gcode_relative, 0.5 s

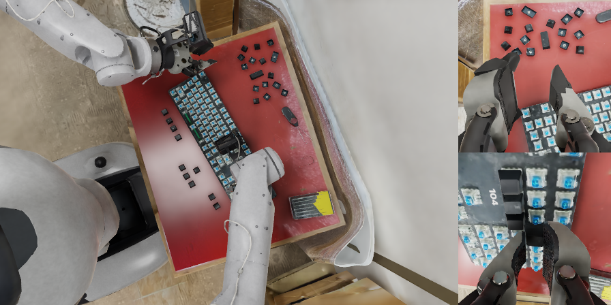R 446 -61 59, 0 -1 -100, 99 12 0, 13. L 460 248 212, 82 -11 -57, -12 -99 1, 23. Camera 383 -48 1068, 3 7 -100, 92 -40 0

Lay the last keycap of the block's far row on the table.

T1 G91 G1 X-30.3 Y-17.2 Z1.8 A0.0 B0.0 C0.0 S1.3
T2 G91 G1 X0.0 Y0.0 Z0.0 A0.0 B0.0 C0.0 S22.6
